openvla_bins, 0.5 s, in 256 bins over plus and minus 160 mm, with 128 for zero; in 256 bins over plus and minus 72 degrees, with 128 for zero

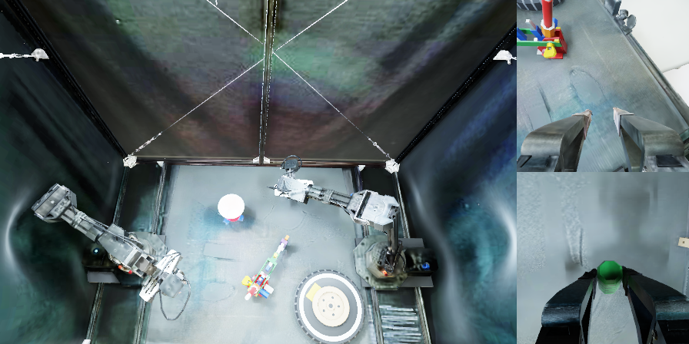R 173 93 1249, 39 21 90, 92 -11 -37, 23. L -243 357 951, 45 62 64, -53 77 -37, 22. Camera 1238, 2 -44 -90

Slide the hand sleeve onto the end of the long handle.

62 179 67 106 84 75 0 128 128 128 128 128 128 90
